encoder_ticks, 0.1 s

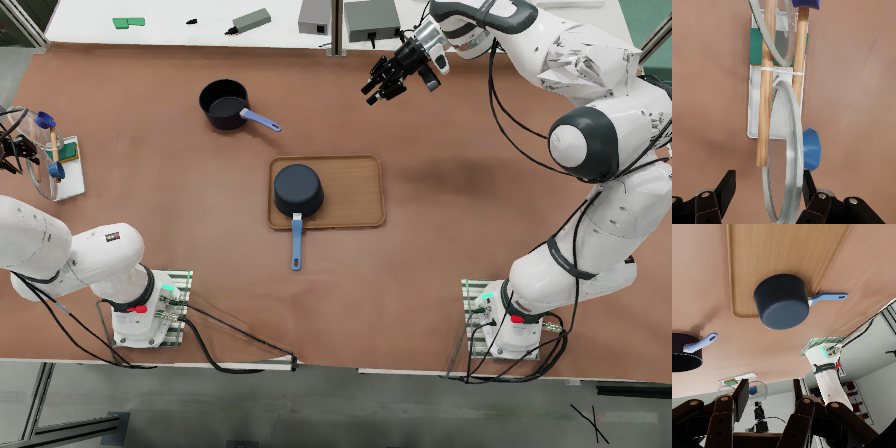R joints 12 17 13 -102 53 106 83, 486 -99 335, -37 71 -59, -93 -27 25, 46. L joints 27 -4 23 -137 0 130 23, 324 876 194, 2 -5 -100, 42 -91 5, 65. Camera -224 -22 1153, 38 0 -93, 2 -100 1
2179,2241,2200,891,2652,3253,2996,46,2351,2006,2308,491,2043,3531,2312,65

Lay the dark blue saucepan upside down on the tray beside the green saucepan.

2179,2241,2200,891,2652,3253,2996,45,2364,2007,2322,529,2051,3500,2352,65
